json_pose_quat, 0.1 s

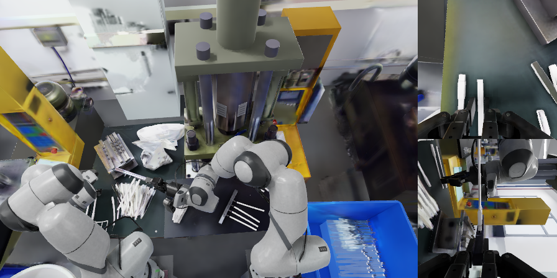R 399 259 192, 42 91 -2, 2 2 100, 16. L 410 590 20, 14 3 -99, 1 -100 -3, 17. Camera -101 -28 1327, 53 -1 -85, -6 -100 -2
{"right": {"position": [0.399, 0.259, 0.192], "rotation": [0.148, 0.157, 0.697, 0.683], "gripper": 0.016}, "left": {"position": [0.410, 0.590, 0.020], "rotation": [0.015, -0.997, -0.004, -0.072], "gripper": 0.017}}

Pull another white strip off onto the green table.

{"right": {"rotation": [0.148, 0.157, 0.697, 0.684], "gripper": 0.000}, "left": {"position": [0.405, 0.584, 0.071], "rotation": [0.013, -0.998, 0.030, -0.059], "gripper": 0.023}}
